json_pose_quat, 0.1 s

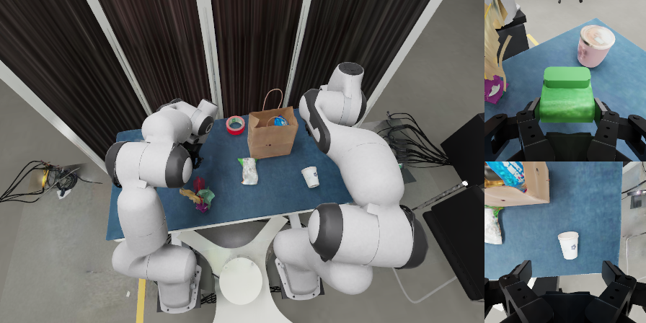R 419 -375 339, 0 0 -100, -1 -100 0, 85. L 429 214 131, -53 49 -69, 61 79 8, 59. Camera -133 -22 1202, 47 -3 -88, -9 -100 -2
{"right": {"position": [0.419, -0.375, 0.339], "rotation": [0.002, 1.000, -0.007, 0.001], "gripper": 0.085}, "left": {"position": [0.429, 0.214, 0.131], "rotation": [0.355, -0.283, -0.876, -0.163], "gripper": 0.059}}

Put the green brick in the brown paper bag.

{"left": {"position": [0.455, 0.159, 0.178], "rotation": [0.292, -0.279, -0.904, -0.141], "gripper": 0.040}}
